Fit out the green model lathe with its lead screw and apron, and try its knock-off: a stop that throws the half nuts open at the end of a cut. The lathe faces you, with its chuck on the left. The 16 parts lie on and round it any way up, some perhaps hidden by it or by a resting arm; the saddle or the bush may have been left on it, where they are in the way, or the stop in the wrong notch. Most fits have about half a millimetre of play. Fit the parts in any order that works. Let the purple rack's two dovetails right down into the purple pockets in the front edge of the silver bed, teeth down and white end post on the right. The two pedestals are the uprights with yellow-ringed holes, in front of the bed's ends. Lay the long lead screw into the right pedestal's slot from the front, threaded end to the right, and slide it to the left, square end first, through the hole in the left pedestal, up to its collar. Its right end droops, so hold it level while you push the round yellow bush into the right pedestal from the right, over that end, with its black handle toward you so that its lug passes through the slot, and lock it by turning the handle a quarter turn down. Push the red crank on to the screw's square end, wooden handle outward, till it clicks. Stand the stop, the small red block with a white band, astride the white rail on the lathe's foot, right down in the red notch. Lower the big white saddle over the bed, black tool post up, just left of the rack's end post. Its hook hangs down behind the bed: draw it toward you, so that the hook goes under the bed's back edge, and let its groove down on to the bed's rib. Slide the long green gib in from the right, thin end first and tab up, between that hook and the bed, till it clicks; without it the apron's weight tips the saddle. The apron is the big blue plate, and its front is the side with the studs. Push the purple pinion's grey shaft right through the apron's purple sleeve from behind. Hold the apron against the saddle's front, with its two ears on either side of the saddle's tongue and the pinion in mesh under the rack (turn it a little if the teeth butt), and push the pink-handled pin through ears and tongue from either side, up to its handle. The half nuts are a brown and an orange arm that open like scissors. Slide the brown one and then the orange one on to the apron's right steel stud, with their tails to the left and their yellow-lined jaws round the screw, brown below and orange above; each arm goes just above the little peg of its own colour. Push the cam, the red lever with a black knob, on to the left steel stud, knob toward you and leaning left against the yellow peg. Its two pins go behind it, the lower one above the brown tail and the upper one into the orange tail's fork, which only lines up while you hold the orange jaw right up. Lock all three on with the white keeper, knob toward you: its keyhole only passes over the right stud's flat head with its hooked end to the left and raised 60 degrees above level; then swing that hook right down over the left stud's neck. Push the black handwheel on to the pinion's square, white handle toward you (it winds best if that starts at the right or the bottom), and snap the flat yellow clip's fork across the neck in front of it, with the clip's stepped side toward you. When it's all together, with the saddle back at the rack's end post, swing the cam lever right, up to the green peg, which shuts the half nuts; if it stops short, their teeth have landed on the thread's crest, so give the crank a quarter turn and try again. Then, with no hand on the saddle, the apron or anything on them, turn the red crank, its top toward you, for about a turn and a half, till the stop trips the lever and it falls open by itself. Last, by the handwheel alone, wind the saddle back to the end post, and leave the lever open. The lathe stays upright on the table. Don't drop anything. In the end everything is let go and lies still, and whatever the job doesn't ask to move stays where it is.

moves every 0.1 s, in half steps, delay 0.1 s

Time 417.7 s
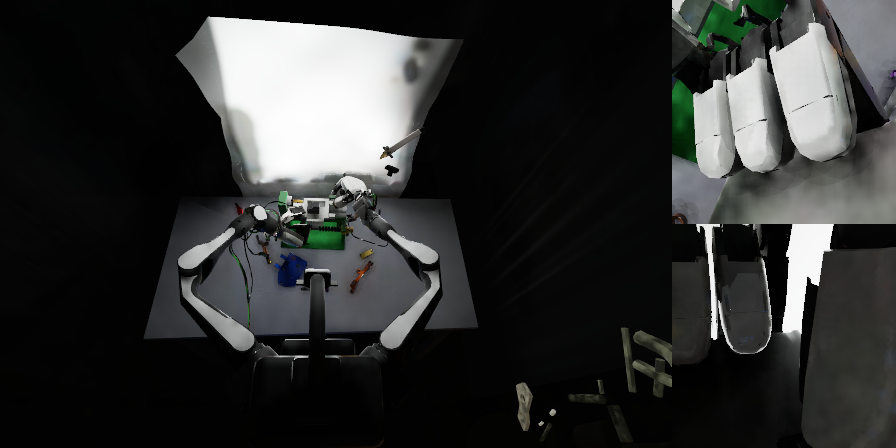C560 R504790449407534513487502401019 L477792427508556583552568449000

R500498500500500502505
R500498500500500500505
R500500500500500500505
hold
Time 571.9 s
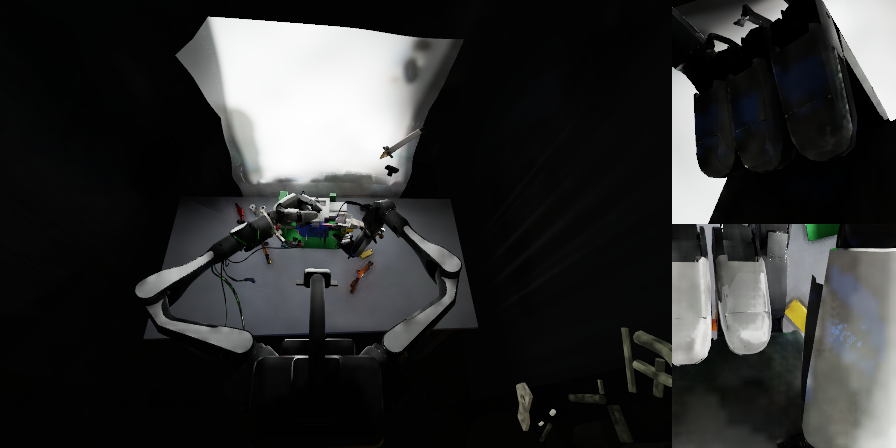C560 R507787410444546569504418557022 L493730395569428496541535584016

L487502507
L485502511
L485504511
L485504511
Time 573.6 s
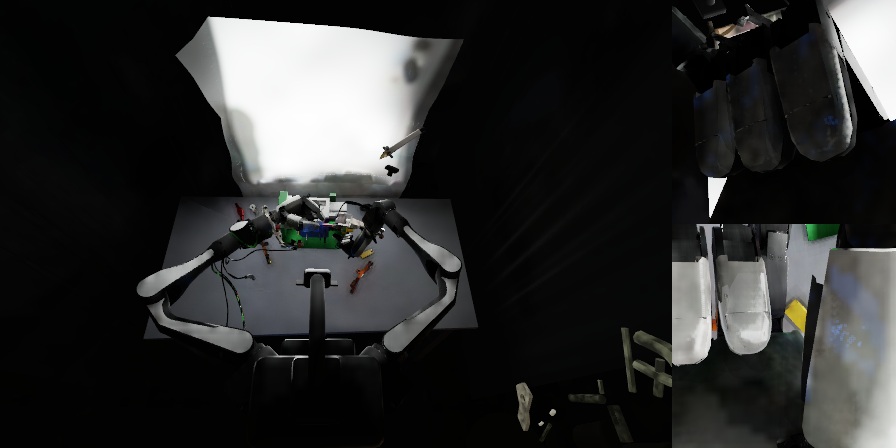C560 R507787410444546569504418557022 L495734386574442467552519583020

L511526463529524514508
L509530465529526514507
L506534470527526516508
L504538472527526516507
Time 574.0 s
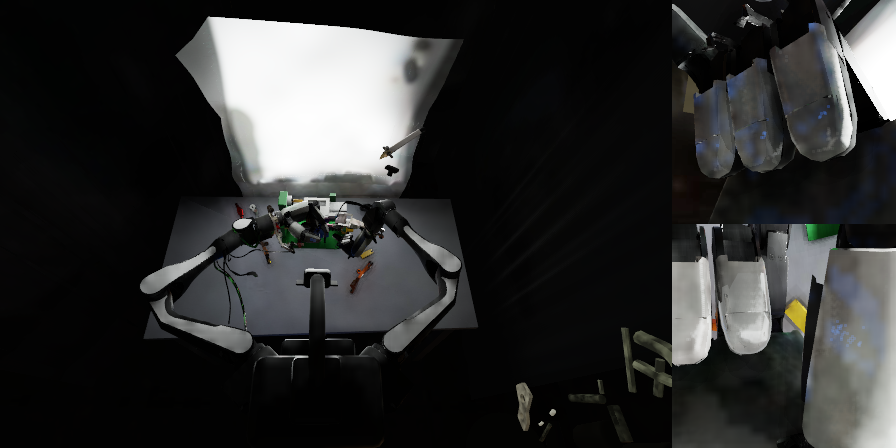C560 R507787410444546569504418557022 L497741379572460444565510576024

L500542476525524516507
L496546478525526516506
L493550483525526518505
L491552487525526520505
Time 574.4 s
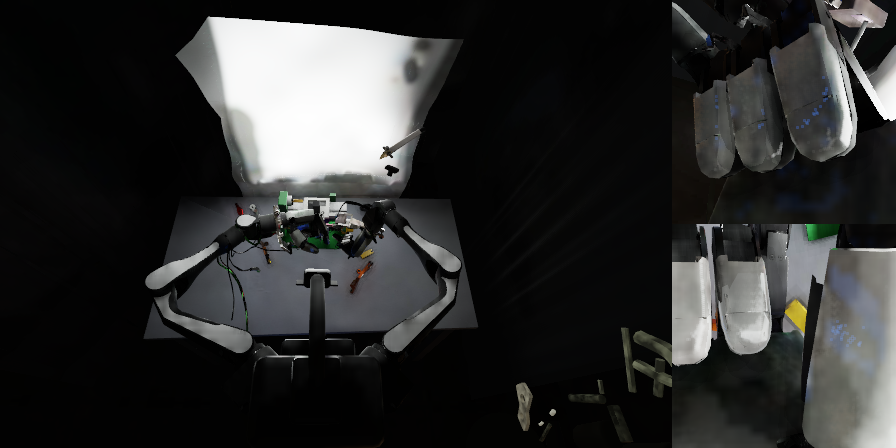C560 R507787410444546569504418557022 L496750375565481426576506565027

L487556491523526520500
L482556495523526520500
L478558500520524522500
L476560502520524522500
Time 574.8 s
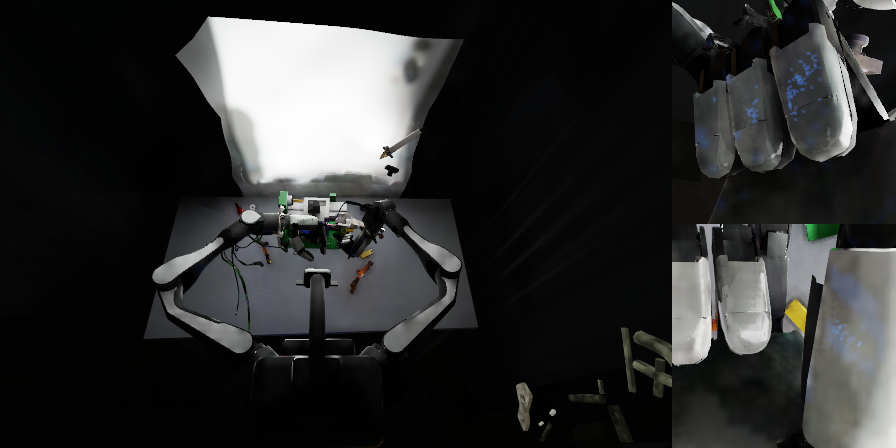C560 R507787410444546569504418557022 L492762373552503415585509552027

L471560508520526522500
L467562509518526523500
L481536507509516515500
L479534508509514515500
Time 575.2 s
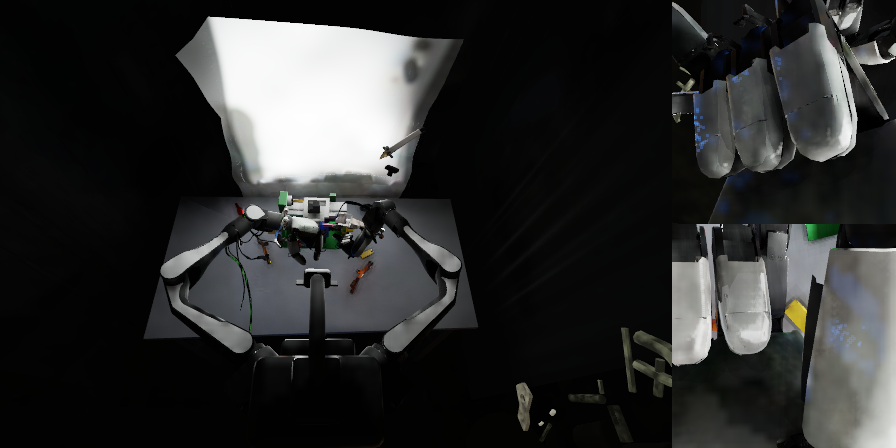C560 R507787410444546569504418557022 L485773375537521409590516540027

L469546514515520519500
L477536512511516515500
L475534514507514515500
L465544517510520521500
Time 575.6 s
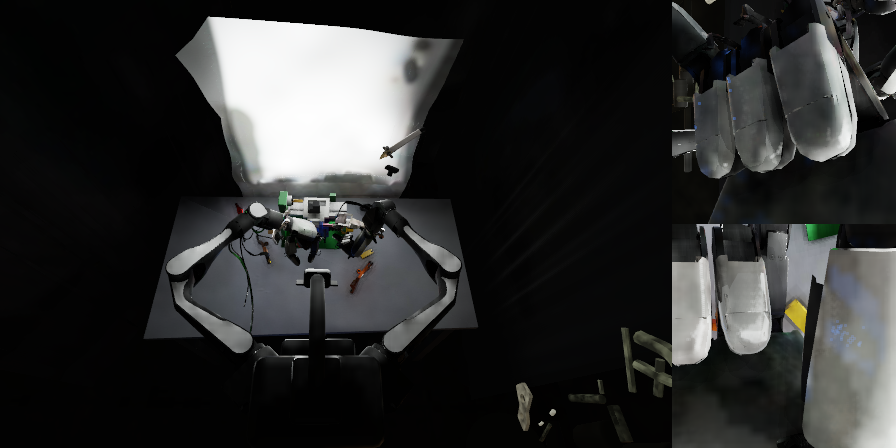C560 R507787410444546569504418557022 L480780377524531408592523532028

L471536516509516517500
L471532518507516517500
L460540521508520521500
L468532520507516517500
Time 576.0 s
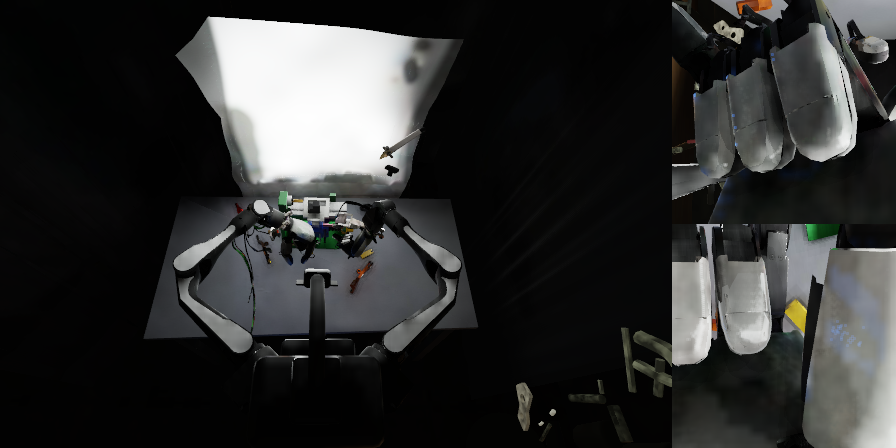C560 R507787410444546569504418557022 L472789381506541409591535522028

L466530519505514518500
L456534523506520523500
L464528521505516518500
L464524519503514518500
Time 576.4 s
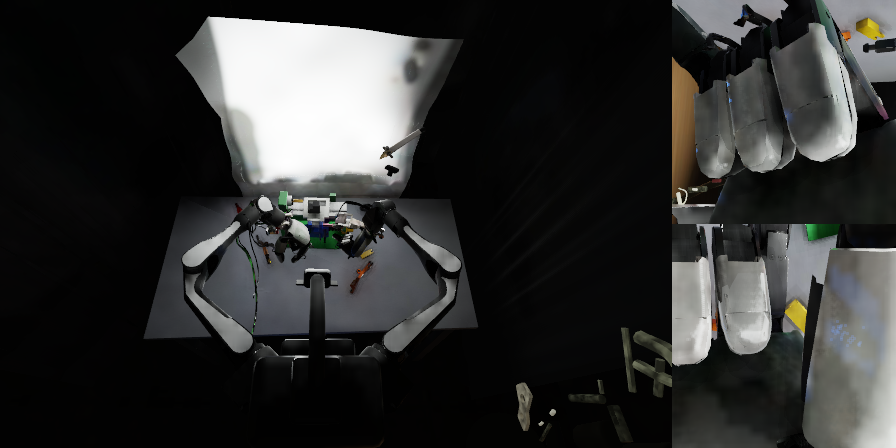C560 R507787410444546569504418557022 L464795385491544411587547514028

L462524521503516518500
L462522519503514518500
L479512510501508510500
L483508509499508508500
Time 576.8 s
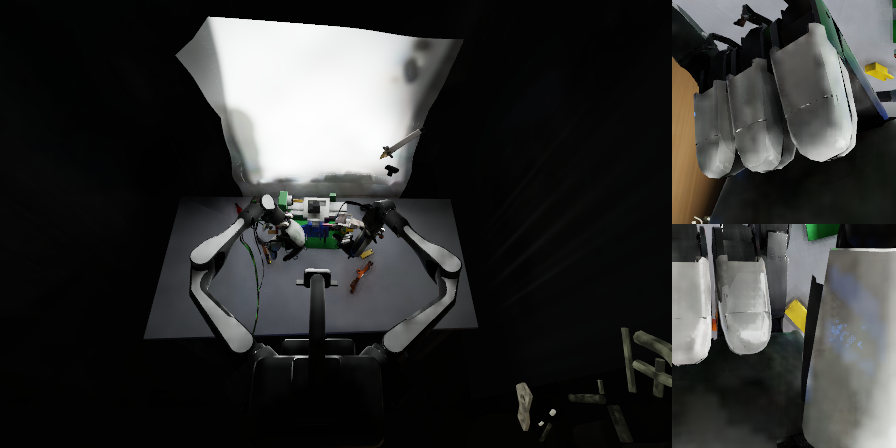C560 R507787410444546569504418557022 L456799388478545413582556508028

L481508509499508510500
L481510509499508510500
L485508507499506508500
L487506507499506508500
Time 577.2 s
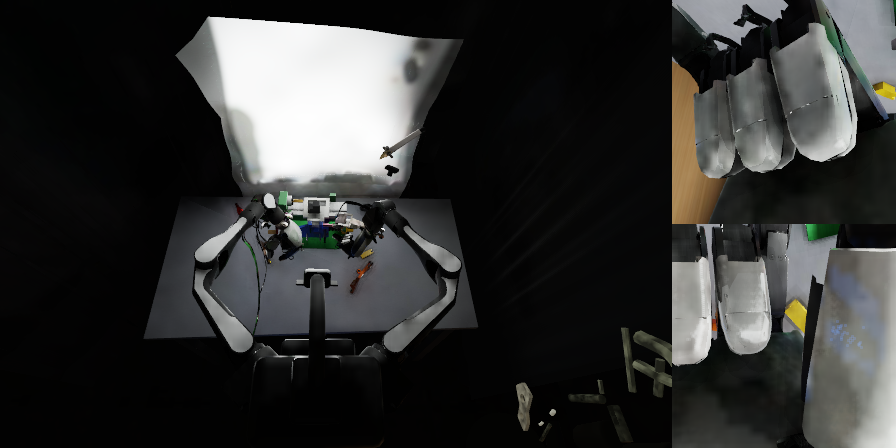C560 R507787410444546569504418557022 L453800390471543414579561504028

L490506505500506506500
L490504505500504506500
L490504505500504506500
L492504505500504504500
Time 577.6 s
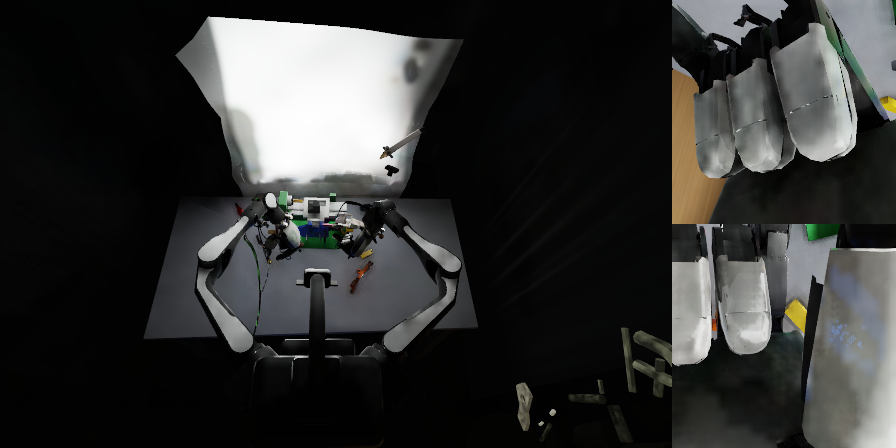C560 R507787410444546569504418557022 L450801391467541415576565502028

L498504502
hold
hold
hold
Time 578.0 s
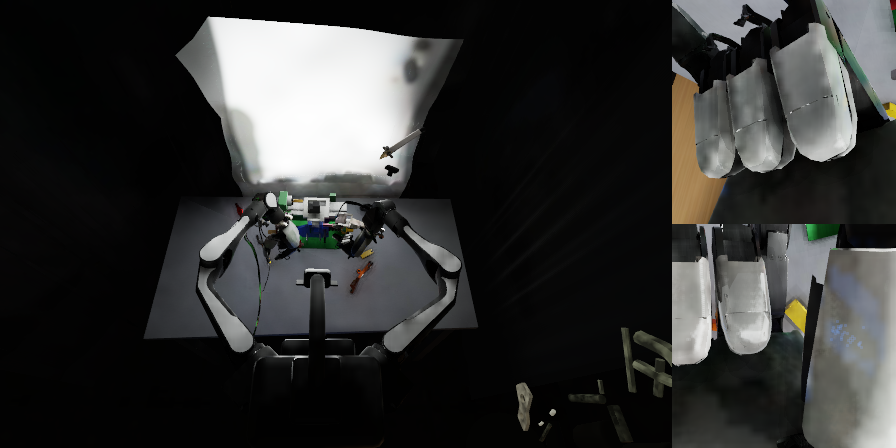C560 R507787410444546569504418557022 L450802391466541415576565501028

hold
L489512507
L481522513
L481524513498496502500
L485520511
L489516511
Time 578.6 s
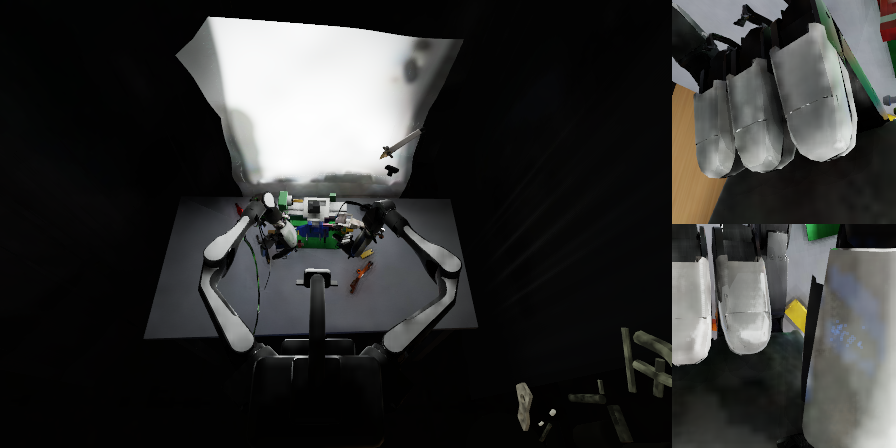C560 R507787410444546569504418557022 L446806394466541415576566501028

L491514509
L491512507
L494510506
L494510506
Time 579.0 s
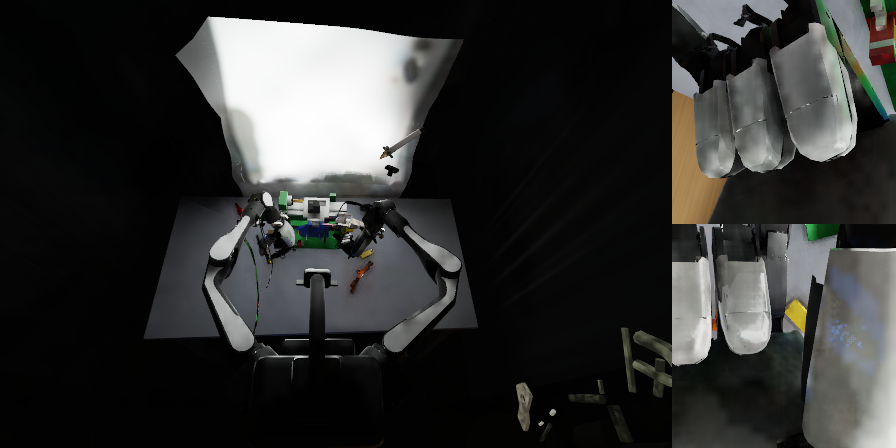C560 R507787410444546569504418557022 L444808396466540415575566501028

L494510506
L496506504
hold
hold
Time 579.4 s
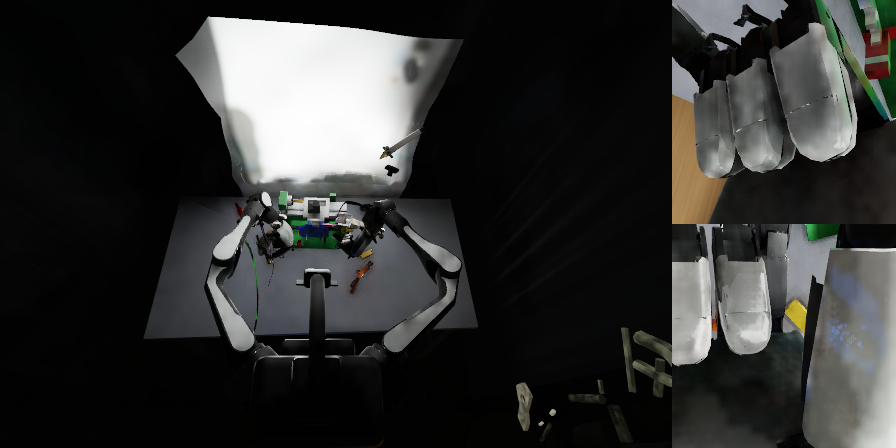C560 R507787410444546569504418557022 L443809396466540415575566501028

hold
hold
hold
L500500500500500500470
L500500500500500500470
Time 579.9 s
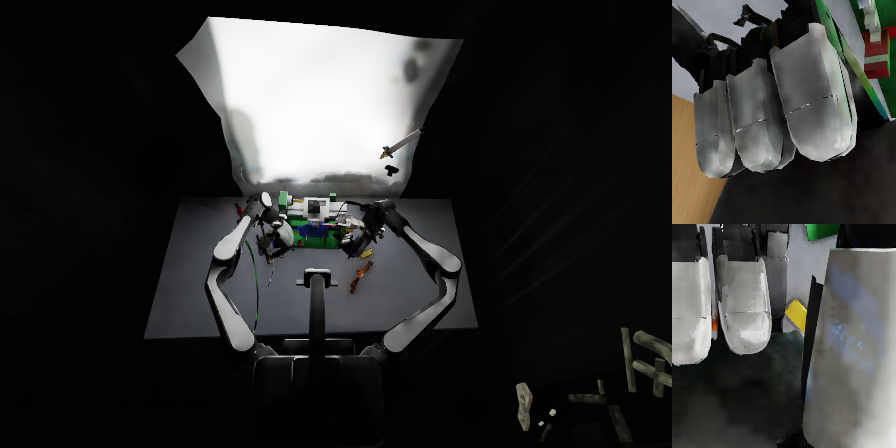C560 R507787410444546569504418557022 L443809396466540415575566501020

L500500500500500500483
L500500502500500500490
L500500502500500500490
L500500500500500500490
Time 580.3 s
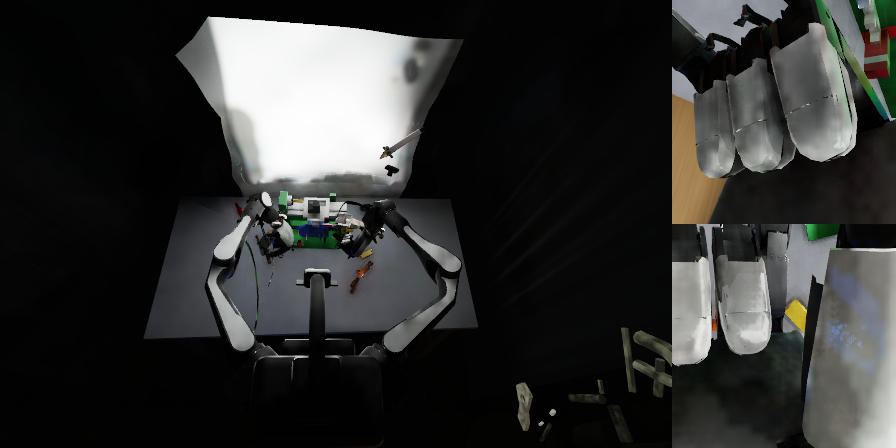C560 R507787410444546569504418557022 L443810396466540415575566501014

hold
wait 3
R506488476487510507500 L498474500
R514476453477520516500 L498448500
R516472445475518518500 L512432499498498494490
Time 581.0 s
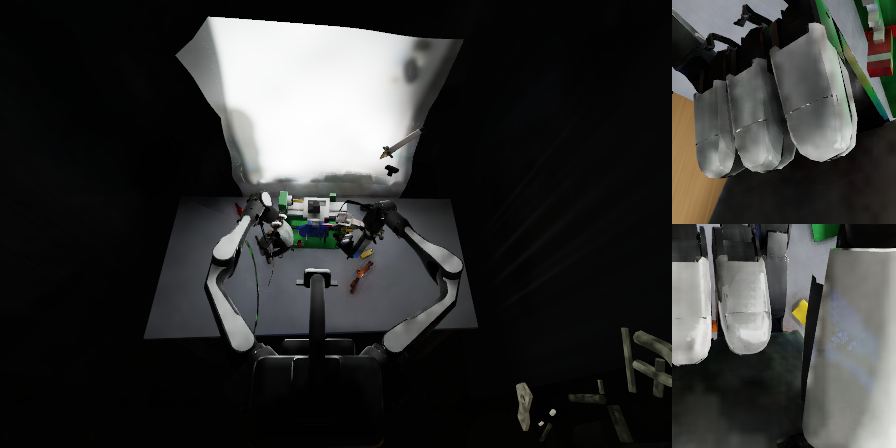C560 R508784407446547570513423562022 L443806396466539415575566501014

R520476453479516516500 L524428496497496490490
R517480461483514513500 L527438494497496488490
R515482463483512511500 L533440493497494486490
R513480461483512513500 L539440491495492484490
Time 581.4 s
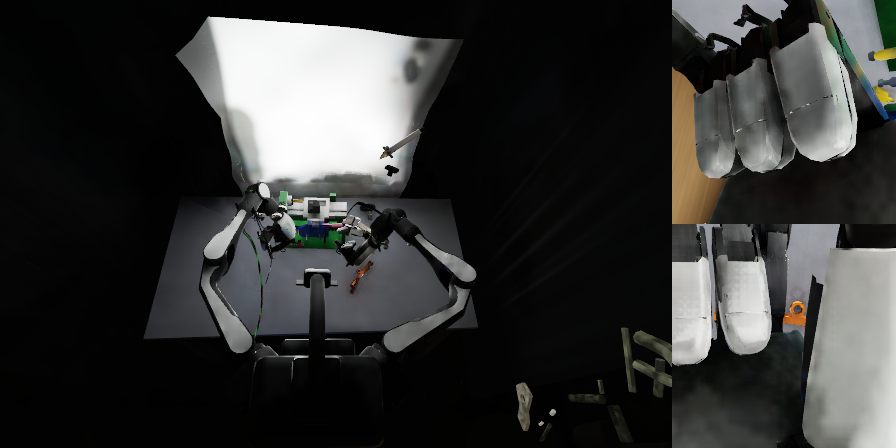C560 R510780399448552568527434570022 L448793395473539412580561503014

R513480461483514513500 L543438491493492481490
R510490473489510507500 L529460494497496488490
R510488473489508507500 L528462496497494488490
R510484469485512511500 L537454493493490485490
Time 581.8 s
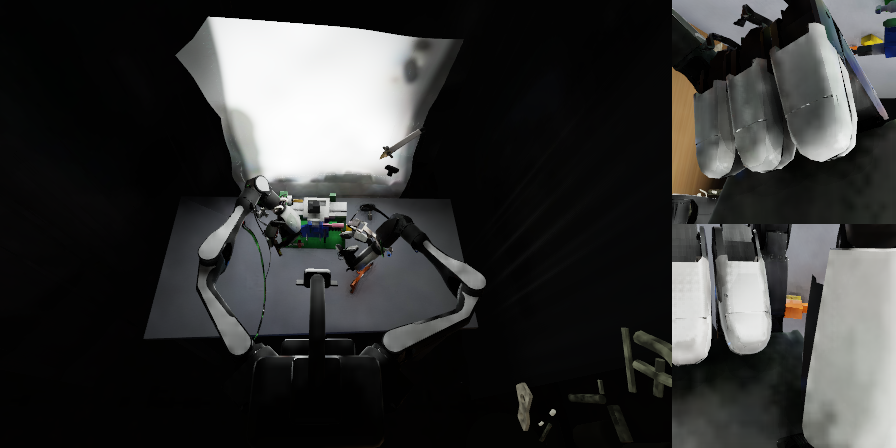C560 R512777393450555567537443574022 L455784393481538410585553505014

R511480461481514513500 L545444491493490481490
R510490473489508507500 L531462494497496488490
R510488473489508507500 L531464494497494488490
R510484469485514511500 L541454493495490484490
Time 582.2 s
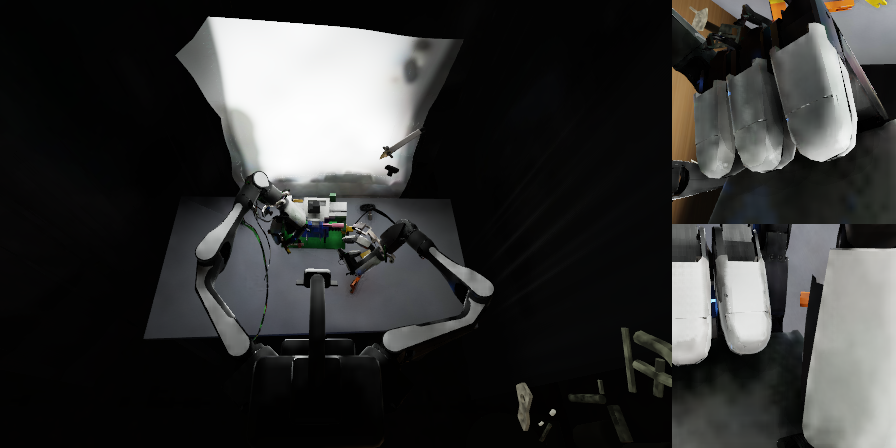C560 R514774388451558565546453576022 L463776392490536407589544508014

R511480461481514513500 L551446492494490479490
R510490473489508507500 L535464495497494486490
R507496489 L535468495497492488490
L545458491493490483490
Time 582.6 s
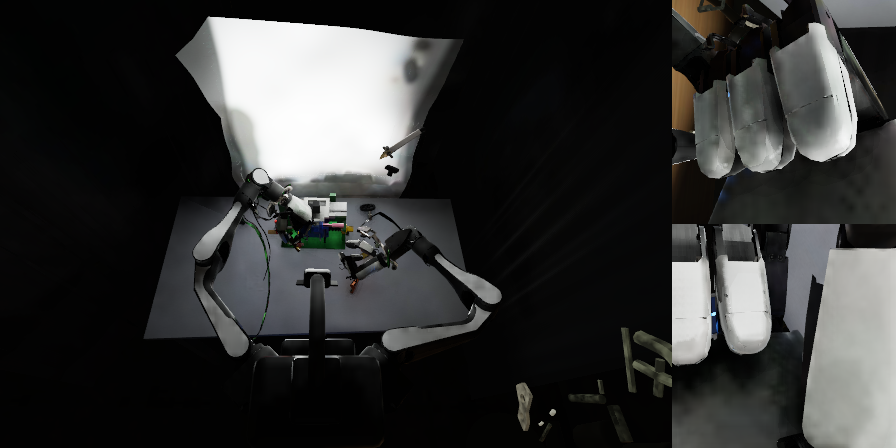C560 R515771383452560563554463576022 L471768390500532405593535512014

L553448488494488477490
L535466493497494486490
L535470493497494486490
L545466491493488483490
